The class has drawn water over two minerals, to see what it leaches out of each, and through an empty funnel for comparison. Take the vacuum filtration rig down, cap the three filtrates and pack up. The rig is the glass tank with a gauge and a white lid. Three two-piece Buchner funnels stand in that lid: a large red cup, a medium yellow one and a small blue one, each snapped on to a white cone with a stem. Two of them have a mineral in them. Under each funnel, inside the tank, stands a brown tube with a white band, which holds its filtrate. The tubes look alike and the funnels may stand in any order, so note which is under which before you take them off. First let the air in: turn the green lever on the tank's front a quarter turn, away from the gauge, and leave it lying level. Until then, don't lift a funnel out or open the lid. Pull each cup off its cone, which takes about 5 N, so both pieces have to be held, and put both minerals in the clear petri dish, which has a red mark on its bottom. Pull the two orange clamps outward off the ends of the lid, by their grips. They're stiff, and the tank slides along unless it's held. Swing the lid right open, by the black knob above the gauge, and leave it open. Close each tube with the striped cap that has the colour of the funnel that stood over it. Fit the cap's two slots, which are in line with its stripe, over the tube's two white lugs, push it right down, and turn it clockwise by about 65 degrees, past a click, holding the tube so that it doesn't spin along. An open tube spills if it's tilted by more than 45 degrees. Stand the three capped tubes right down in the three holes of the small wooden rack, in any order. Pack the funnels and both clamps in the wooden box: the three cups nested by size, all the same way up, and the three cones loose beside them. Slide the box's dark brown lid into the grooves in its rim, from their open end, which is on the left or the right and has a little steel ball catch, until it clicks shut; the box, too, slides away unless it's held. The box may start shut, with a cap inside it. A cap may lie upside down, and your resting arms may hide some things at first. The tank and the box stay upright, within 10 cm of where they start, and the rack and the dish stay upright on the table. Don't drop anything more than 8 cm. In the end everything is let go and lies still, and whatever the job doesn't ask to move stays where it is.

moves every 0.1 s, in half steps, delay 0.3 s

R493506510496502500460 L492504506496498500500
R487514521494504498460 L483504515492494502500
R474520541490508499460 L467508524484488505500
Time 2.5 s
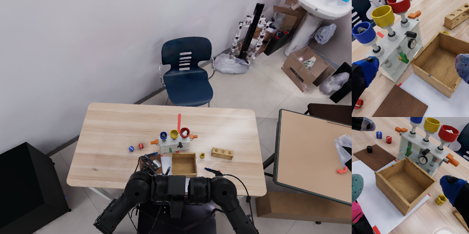C560 R530778324432521570567480572093e574732248 L488781345564529571569519430093e433742264

R465526554486512499460 L456508533480486505500
R466516546490510499460 L466502530486490503500
R466516546490508499469 L466502530488490505500
R465524552486510499486 L462508530482488505500
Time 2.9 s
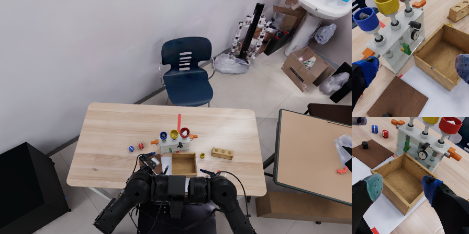C560 R528783330436528572570484569039e571736249 L484784347559538571573514433093e433743265

R463524556488510499500 L458508534482486505500
R461526554486510499500 L458508534482486505500
R461530556484512497500 L456510535482486507500
R461528556486512499500 L456508535482486507500
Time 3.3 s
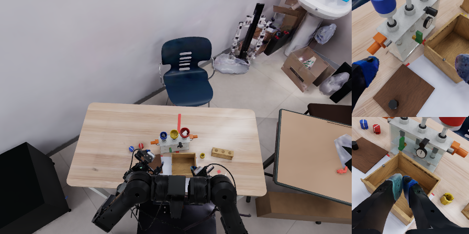C560 R521787340442535574575488565000e564747253 L476786352552549570577508437093e431743268

R463528556486512499500 L458506532482488505500
R465532556484512497500 L458506534484488505500
R467528552486510497500e475534557 L462504532486488505500
R478518533492506496500e500520542 L475500523492490502500
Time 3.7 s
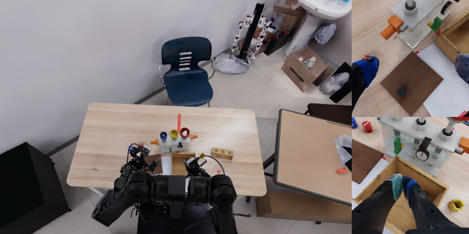C560 R514793351449544574581494559000e555757261 L469789357544562566582502443093e429745273

R481516525494502496500 L487498515496494500500
R483520523492502498500 L491500511
R483516527494504498500 L491500511496496500500
R487514523494504498500e508510534 L492498508
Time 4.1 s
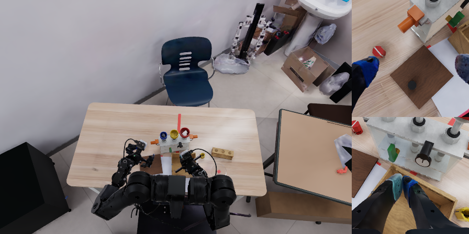C560 R509797359455551573584497554000e550763270 L462791361537568563586500449093e428746278

R489514517e518508531 L494496508498498500500
R491512513498500498500 L494498506
R494508506 L496498506
R494508508498500498500 L500498504
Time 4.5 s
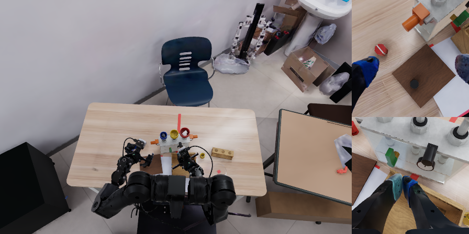C560 R506800364457554572586500551000e548765275 L461791362536570562587500450093e428746279

R495508510496500498500e513504523 L502496502
R493510512e518504527 L502496502
R497508510 L502496502
R498508504 L500496502
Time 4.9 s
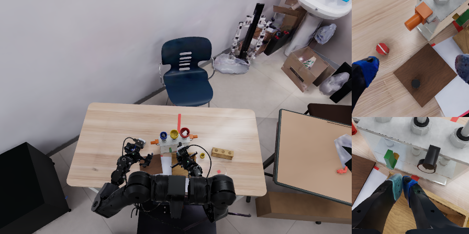C560 R504802365458555572586500551000e549765278 L460792363535571562587500451093e427746280

R500504502 L500496502
hold
hold
hold
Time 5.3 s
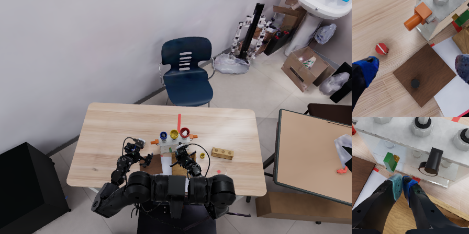C560 R503803367458556571586500551000e551766281 L460791363536571561587499451093e427746280

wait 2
R496508508
R493514516500502500500
R483522527
R476526533
R475518521e498504538
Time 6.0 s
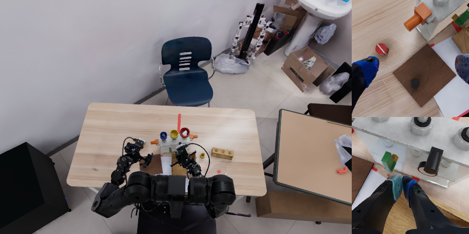C560 R503804368458557571586500551000e551766283 L460791363536571561587499451093e427746280

R476508509e506502528
R472500500
R474498497
R470498494
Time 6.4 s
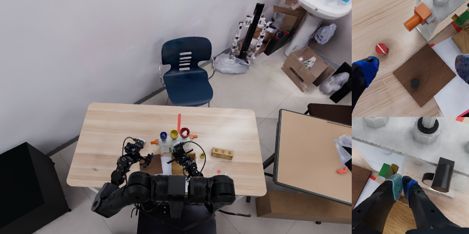C560 R499808373459557571587500550000e548767289 L460791363536571561587499451093e427746280

R466500494e497500514
R468506494e501500520
R472508494
R484510493
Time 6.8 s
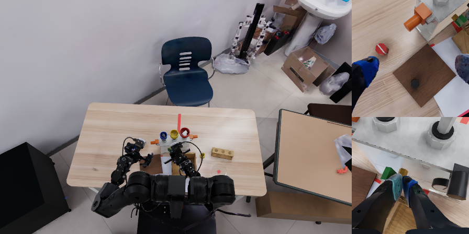C560 R495808373460557572587500549000e547767291 L460791363536571561587499451093e427746280

R486510495
R486512495
R486512495e505500518
R490510495e511498519
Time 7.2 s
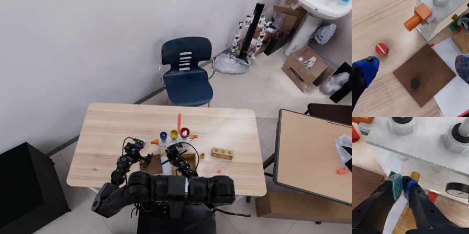C560 R491809372459556572587500550000e547767293 L460791363536571561587499451093e427746280

R494512498
R498514498
R500510498
R500508496
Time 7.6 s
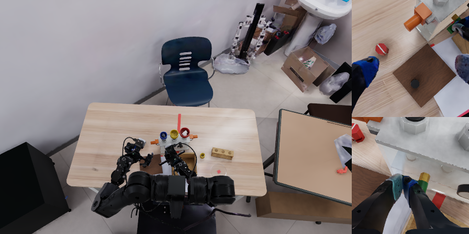C560 R488811371458556572586500550000e547767295 L460791363536571561587499451093e427746280

R502508496
R502508494
R502508494
R500508494
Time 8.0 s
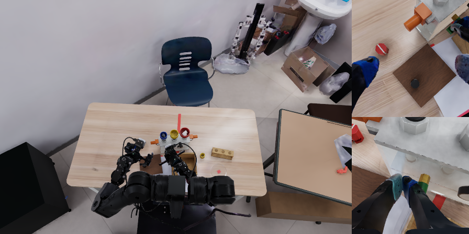C560 R488811372458555572587500550000e546767296 L460791363536571561587499451093e427746280

R500506496
R502506496
R502506496
R500506496
R500506496
R502504496
R502504496
R502504498
R502504496
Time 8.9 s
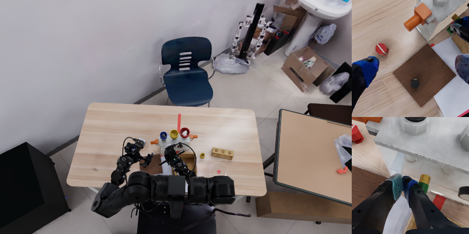C560 R487811372459555572587500550000e546767296 L460791363536571561587499451093e427746280

R502504496
R502504498
R502504498
R502504498
R504498494
R504490492
R511470481
R515452475
R521430479510502503500e547496477
R523408489519502509500e551492479
R536412508525500515500
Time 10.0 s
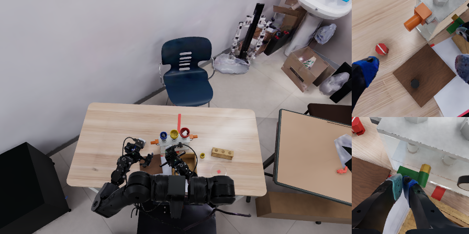C560 R490812367459560569586500551000e550767293 L460791363536571561587499451093e427746280

R547422525531500520500
R559434547537502520500
R559444551537502520500
R544456542531502516500
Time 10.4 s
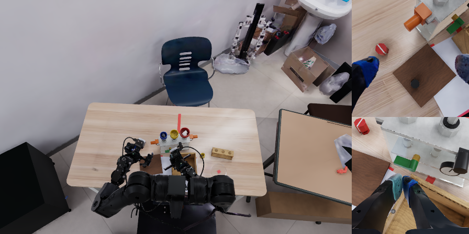C560 R497802363457555571586500552000e560765288 L460791363536571561587499451093e427746280

R546472541529502516525
R542476542529500518525
R548482543527504513517
R530474534523502509500
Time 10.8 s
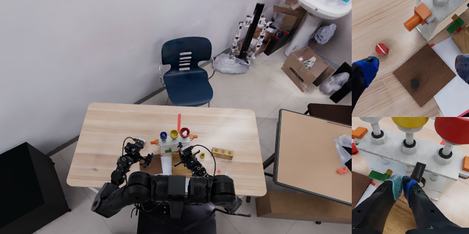C560 R508795369451536580585501552004e568763287 L460791363536571561587499451093e427746280

R518474533521502509500
R514474533521502511500
R516474533521502509500
R510472530519500509500
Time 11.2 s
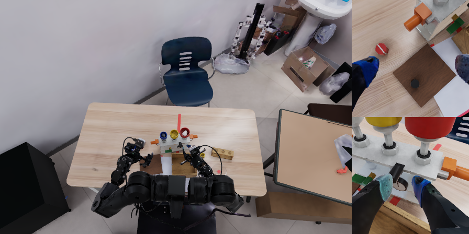C560 R515797373449525582585501552024e570762288 L460791363536571561587499451093e427746280

R508472528517500509500
R506472528516502507500
R500472528516502507500
R496470528516500507500
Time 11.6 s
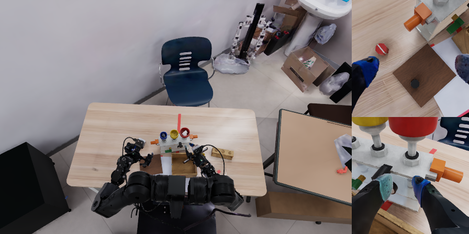C560 R519797376449519584585501552024e570762290 L460791363536571561587499451093e427746280

R495470526514500507500
R493470520512500505500
R491468515512500505500
R491468513512500505500
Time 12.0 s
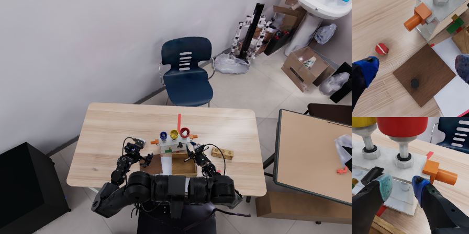C560 R521798379449516584586501552024e569762292 L460791363536571561587499451093e427746280

R491468513512500505500
R491468513512500505500
R495476510508500504500
R498486506
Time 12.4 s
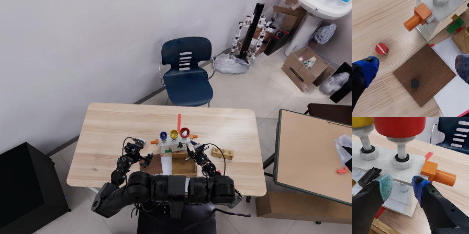C560 R521798380449515585586501552024e568762293 L460791363536571561587499451093e427746280

R498490504
R498494502
R498496502
hold
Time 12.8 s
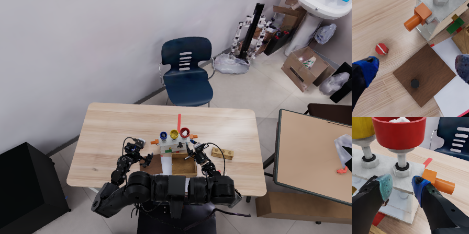C560 R520795381449512585586501552024e568763293 L460791363536571561587499451093e427746280

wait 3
R495500510
R487498521
R483500525
R487506521
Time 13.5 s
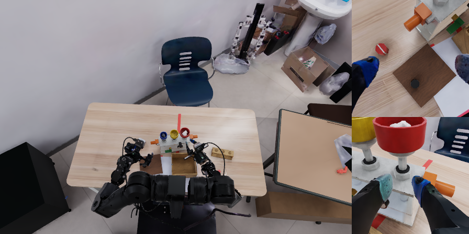C560 R520794381448510585586501552024e568763294 L460791363536571561587499451093e427746280

R489508515
R489508513
R489508511
R494508504
